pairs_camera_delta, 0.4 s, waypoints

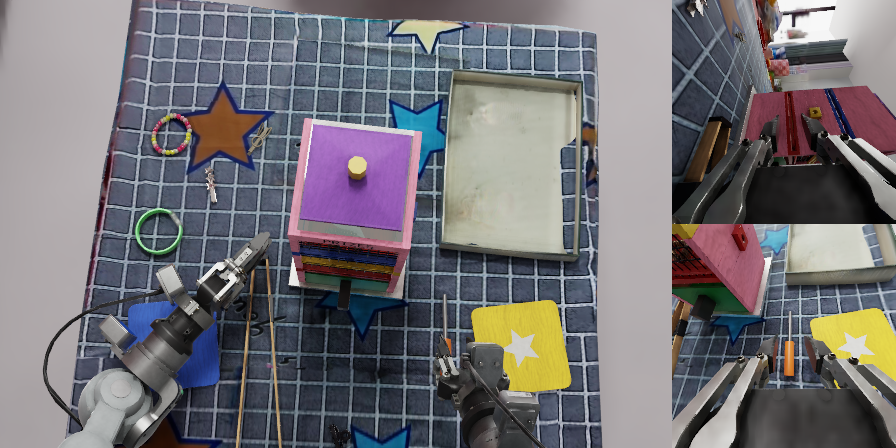R 167 166 1092, -9 -42 91, 99 5 12, 39. L -101 25 1093, 67 -71 21, 1 -27 -96, 30. Camera 1155, 0 -27 -96

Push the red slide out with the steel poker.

R: position x=-8 y=+16 z=+15 rotation rx=+0.4 ry=-0.2 rz=-1.1 grip=-1 | L: position x=+0 y=+0 z=+0 rotation rx=+0.0 ry=+0.2 rz=-0.1 grip=-1
